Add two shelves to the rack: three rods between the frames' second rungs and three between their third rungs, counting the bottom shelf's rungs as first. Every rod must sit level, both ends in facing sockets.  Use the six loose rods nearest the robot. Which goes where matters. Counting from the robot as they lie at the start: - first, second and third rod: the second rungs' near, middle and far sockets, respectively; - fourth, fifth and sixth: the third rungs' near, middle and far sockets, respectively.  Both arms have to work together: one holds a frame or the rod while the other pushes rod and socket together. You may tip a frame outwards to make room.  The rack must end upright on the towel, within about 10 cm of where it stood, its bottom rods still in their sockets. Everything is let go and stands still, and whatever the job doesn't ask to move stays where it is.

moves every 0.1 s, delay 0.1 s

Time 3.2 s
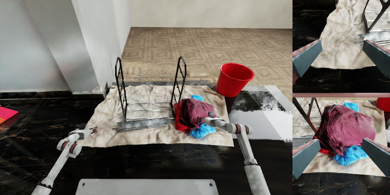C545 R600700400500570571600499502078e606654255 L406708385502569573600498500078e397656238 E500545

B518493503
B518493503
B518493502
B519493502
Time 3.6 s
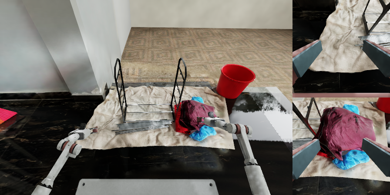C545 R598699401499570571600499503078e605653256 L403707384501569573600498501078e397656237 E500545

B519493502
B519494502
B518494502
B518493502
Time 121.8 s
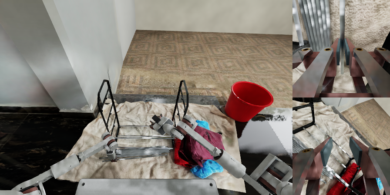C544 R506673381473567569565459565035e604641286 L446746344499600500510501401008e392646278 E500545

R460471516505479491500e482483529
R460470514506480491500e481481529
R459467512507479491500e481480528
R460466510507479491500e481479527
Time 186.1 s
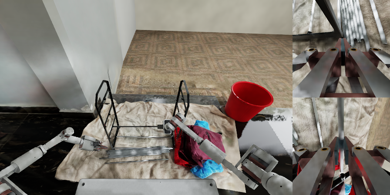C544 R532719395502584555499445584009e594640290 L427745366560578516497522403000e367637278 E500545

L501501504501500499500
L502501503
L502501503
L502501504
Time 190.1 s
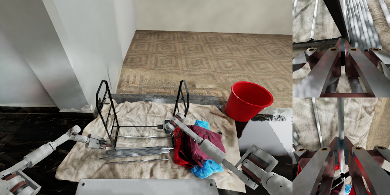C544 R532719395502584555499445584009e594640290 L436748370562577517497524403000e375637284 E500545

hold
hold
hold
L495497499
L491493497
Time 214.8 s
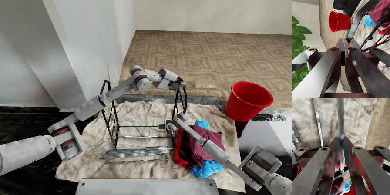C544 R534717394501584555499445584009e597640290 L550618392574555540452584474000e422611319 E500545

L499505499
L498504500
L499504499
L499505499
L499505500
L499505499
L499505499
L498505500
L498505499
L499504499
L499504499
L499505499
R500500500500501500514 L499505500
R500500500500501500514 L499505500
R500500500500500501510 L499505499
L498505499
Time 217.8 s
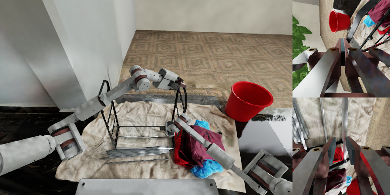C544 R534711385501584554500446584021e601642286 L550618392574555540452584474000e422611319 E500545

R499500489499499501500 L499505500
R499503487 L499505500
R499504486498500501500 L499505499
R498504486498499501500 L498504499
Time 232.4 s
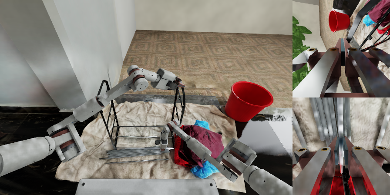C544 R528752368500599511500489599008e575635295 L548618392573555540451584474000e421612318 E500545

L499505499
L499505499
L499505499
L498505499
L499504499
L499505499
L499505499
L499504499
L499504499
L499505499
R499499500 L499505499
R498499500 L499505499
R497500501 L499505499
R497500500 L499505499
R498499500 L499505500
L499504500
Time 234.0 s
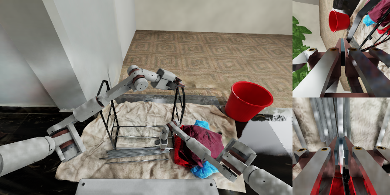C544 R527752368500599511500489599009e575635295 L548618392573555540452584474000e421612318 E500545

L499504499
L499505499
L499505499
L499504499
L499504499
L499505499
L499505499
L499505499
L499505499
L499504499
L499504499
R499500500 L499505499
L499505499
R498500500 L499505499
R498500500 L499505499
R499498501500500499500 L499504499
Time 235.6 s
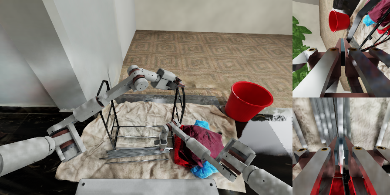C544 R526751368500599511500489599009e574634295 L548618392573555540452584474000e421612318 E500545

R500497502 L499504499
R500497503500499499500 L499505499
R500497503 L499505500
R500498502 L499504499
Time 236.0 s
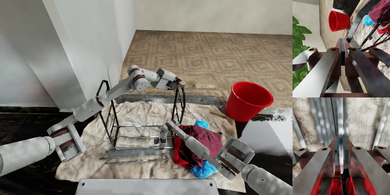C544 R526750369501599511499489599009e573634296 L548618392573555540452584474000e421612318 E500545

L499504499
L499505499
L499505499
L499505499
L499505499
L499504499
L499505499
L499505499
L499504499
L499505499
L499505499
L499505500
L499504499
R501501500 L499504499
L499505499
R501501501 L499505499
L499504499
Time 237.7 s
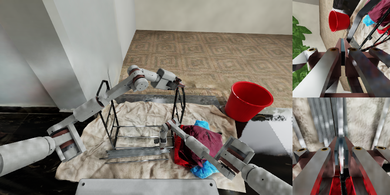C544 R527750369501599511499489599009e573633296 L548618392573555540452584474000e421612318 E500545

L499505499
L499505499
L499505499
L499505500
L499504499
L499504499
L499505499
L499505499
L499504499
L499504499
L499505499
L499505499
R501500500 L499505499
R502500500 L499505499
R502499500 L499505499
R502499500 L499505499
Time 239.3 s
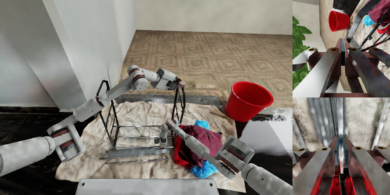C544 R527750370501599511499489599009e573633296 L548618392573555540452584474000e421612318 E500545

L499504499
L499504499
L499505499
L499505499
L499504499
L499505499
L499505500
L499504499
L499505499
L499505499
L499505499
L499504499
L499505499
R500501499 L499505499
R500501498 L499504499
L499504499
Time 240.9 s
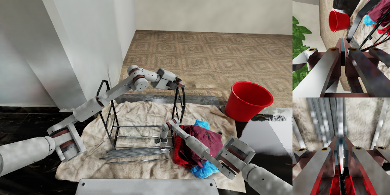C544 R527750370501599511499489599009e574633296 L548618392573555540452584474000e421612318 E500545

R501500499 L499505499
R501500499 L499505499
L499505499
L499504499
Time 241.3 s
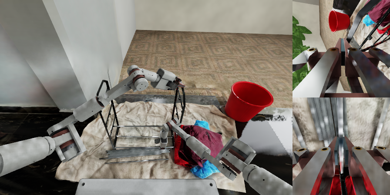C544 R527750369501599511499489599009e575634296 L548618392573555540452584474000e421612318 E500545

L499504499
L499505499
L498505500
L499505499
L499505499
L499505499
L499505499
L499504499
L499505499
L499505499
L499505499
R501500500 L499504499
L499504499
R502501500 L499505499
L499505499
L499505499
L499505499
L499505499
L499505499
L499504499
L499504499
L499505500
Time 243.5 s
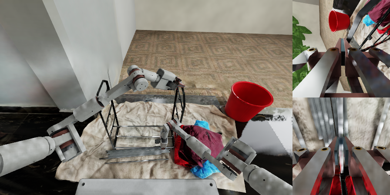C544 R528750369501599511499489599009e575634296 L548618392573555540452584474000e421612318 E500545

L499505499
L499505499
L499505499
L499504499
L499504499
L499505499
L499505499
R501500500 L499504499
L499504499
L499505499
L499505499
L499505500
L499504500
L499504499
L499505499
L499505499
L499505499
L499505499
L499504499
L499504499
L499505499
R500500500500500500514 L499505499
R500500500500500500510 L499505499
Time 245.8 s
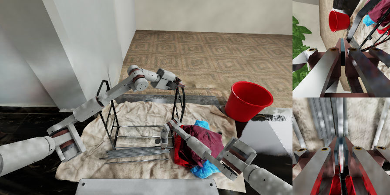C544 R528750369501599511499489599012e575634295 L548618392573555540452584474000e421612318 E500545

R500500500500500500506 L499505499
L499505499
L499504499
L499504499
R500498500 L499505499
R500497500 L499505499
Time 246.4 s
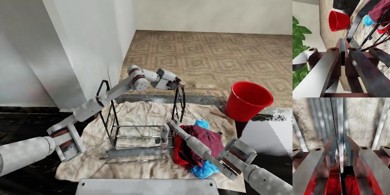C544 R528750369501599511499489599019e576634295 L548618392573555540452584474000e421612318 E500545

R500493500 L499505499
R500488499 L499505499
R500487499 L499504499
R501491506504500501506 L499504499
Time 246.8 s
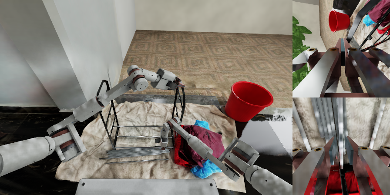C544 R528746369501599511499489599019e579636295 L548618392573555540452584474000e421612318 E500545

R502495512507499501506 L499505499
R503497512507499501500 L499505500
R502499512507500502500 L499505500
R503502512506500502500 L499505499
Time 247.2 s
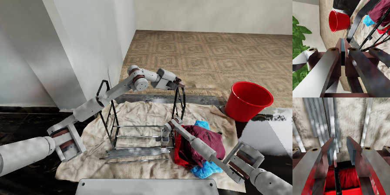C544 R528744374498598522499478598023e583638293 L548618392573555540452584474000e421612318 E500545

R503503510506500501500 L499504499
R502502510506500501500 L499504499
R502503508505500501500 L499505499
R501502508504500501500 L499505499
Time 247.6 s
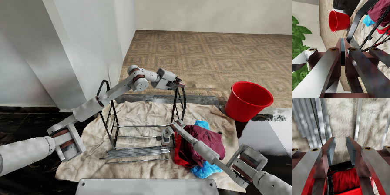C544 R529745379496595530499470595024e585639291 L548618392573555540452584474000e421612318 E500545

R501501506503500501500 L498505499
R501501505503500501500 L498505500
R502502506503500500500 L499504500
R501502505503500500500 L499504499
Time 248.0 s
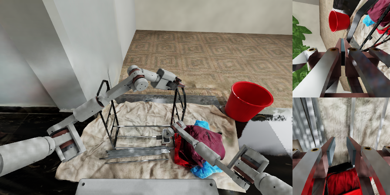C544 R529745381495594535500465594024e586640290 L548618392573555540452584474000e421612318 E500545

R500501505503500501500 L499505499
R500501504 L499505499
R501501504502500500500 L499504499
R501500504503500500500 L499505499
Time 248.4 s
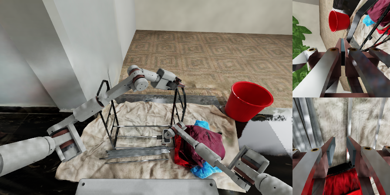C544 R529745383495592538500462592024e587640289 L548618392573555540452584474000e421612318 E500545

R501501503 L499505499
R501501503502499501500 L499504499
R500500504 L499505500
R501501504502500500500 L499505499
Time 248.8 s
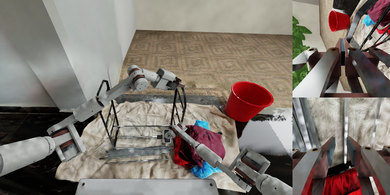C544 R529746385493591541500459591024e588641289 L548618392573555540452584474000e421612318 E500545

R500501504502500500500 L499504499
R501501503502500501500 L499504499
R501501504502500501500 L499505499
R501501503502500500500 L499505499
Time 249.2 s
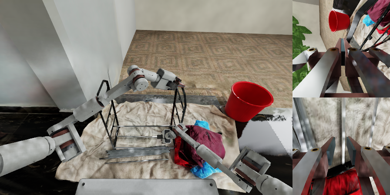C544 R530746387492590544500456590024e588641288 L548618392573555540452584474000e421612318 E500545

L499504499
L499504500
L499505500
L499505499
L499504499
L499504499
L499505499
L499505499
L499505499
L499505499
L499505499
L499504499
L499505499
R500501501505501500500 L499505499
R500502501509501499500 L498505500
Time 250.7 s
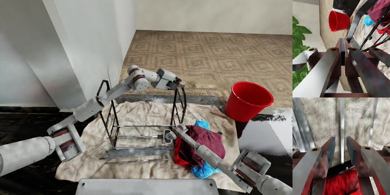C544 R530746388493588548501452588024e588642287 L548618392573555540452584474000e421612318 E500545

R498503499506501497494 L498505500
R497502500503502497494 L499505499
R495500501502502497495 L499504499
R496500501501502497500 L499504499
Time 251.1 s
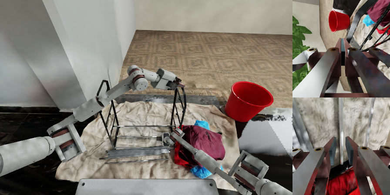C544 R530747388498584554501446584018e585643285 L548618392573555540452584474000e421612318 E500545

R496501501499501498500 L499505499
R497502502498501499500 L499505499
R498502503498501499500e485496503 L499504499
R498503502498501498500e485496503 L499504499
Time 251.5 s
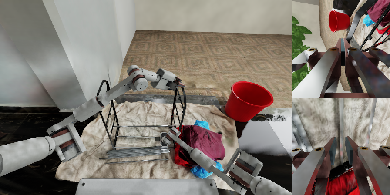C544 R529748388502585552501448585018e580641287 L548618392573555540452584474000e421612318 E500545

R497503501498502499500 L499505500
R497502503498501499500 L499505500
R498501502 L499504499
R498499501 L499505499
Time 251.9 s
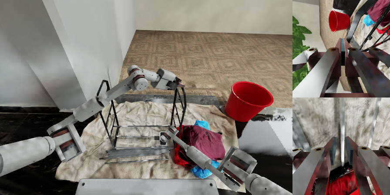C544 R528749389504587550501450587018e576639289 L548618392573555540452584474000e421612318 E500545

L499505499
L499504499
L499504499
L499505499
L499505499
L499504499
L499504499
L499505499
L499505499
L499505499
L499504499
L499504500
R500501501 L499505500
R500503502 L499505499
R500503503 L499505499
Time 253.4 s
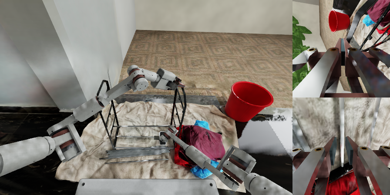C544 R528750389504587550502450587018e575638289 L548618392573555540452584474000e421612318 E500545

R500503503 L499504499
R500502503 L498505499
R499502503 L499505499
R500503502 L499504499
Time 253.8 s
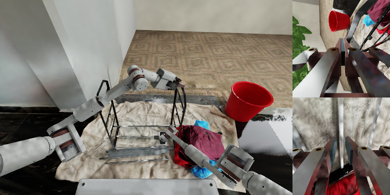C544 R528751390504587550502450587018e573637290 L548618392573555540452584474000e421612318 E500545

R500503502 L499505499
R500503502 L499505499
R500502502 L499504499
L499505499
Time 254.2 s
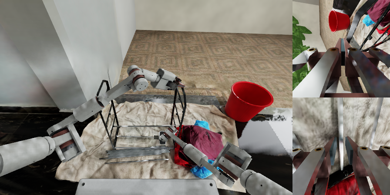C544 R528752391504587550502450587018e571636291 L548618392573555540452584474000e421612318 E500545

L499505500
L499504499
L499505499
L499505499
L499504499
L499505500
L499505499
L499504499
L499504499
L499505499
L499505499
L499505500
R499500500500500500495 L499505500
R500500500500500500495 L499505499
R500500500500500500495 L499504499
